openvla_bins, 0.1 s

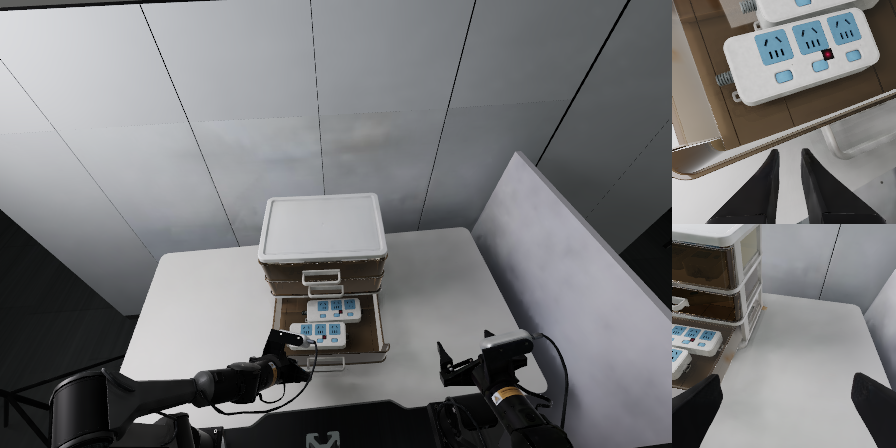R 271 250 646, -12 -34 93, 97 -22 4, 100. L -115 367 803, 29 26 92, 94 9 -33, 16. Camera 920, -3 -67 -74

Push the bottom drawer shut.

128 128 128 128 128 128 255 128 121 134 124 133 108 38
